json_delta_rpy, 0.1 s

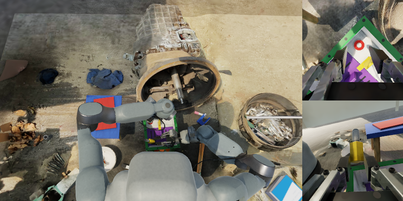R 300 22 242, -12 98 -17, 98 9 -16, 24. L 450 42 219, 15 25 -96, 78 -62 -4, 41. Camera 7 17 1583, 38 1 -93, 2 -100 -1

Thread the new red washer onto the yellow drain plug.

{"right": {"grip": 0.00}, "left": {"position": {"x": 0.1, "y": 0.6, "z": -2.2}, "rotation": {"roll": 0.0, "pitch": -0.2, "yaw": 0.4}, "grip": 0.42}}
